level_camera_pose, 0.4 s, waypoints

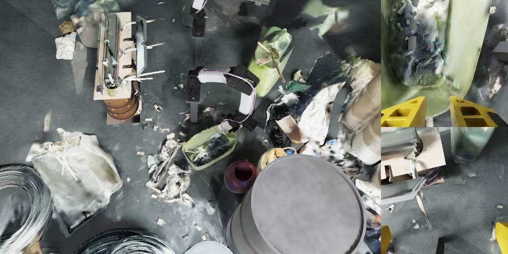R -224 1041 1457, -50 87 3, 9 1 100, 94. L 198 1540 764, -38 92 1, -59 -25 77, 21. Camera 1759, 0 89 45, 100 0 0
R444760614450587503509501600094 L549885441462592501441475577021

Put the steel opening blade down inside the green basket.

L548883442460592502441473576022
